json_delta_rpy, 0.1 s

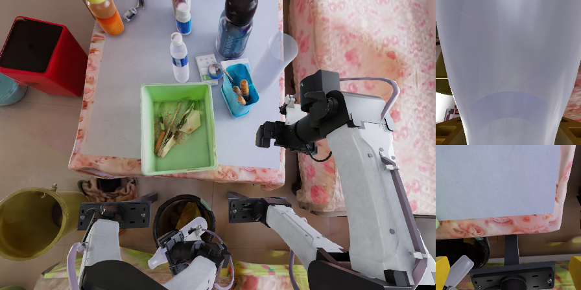R 208 -254 668, -2 -1 -100, -14 -99 1, 94. L -130 78 482, -25 56 -79, -91 -41 0, 54. Camera 117 -16 1140, 18 -12 -98, -1 -99 12

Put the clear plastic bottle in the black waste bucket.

{"left": {"position": {"x": -0.2, "y": 0.3, "z": -23.9}, "grip": 0.14}}
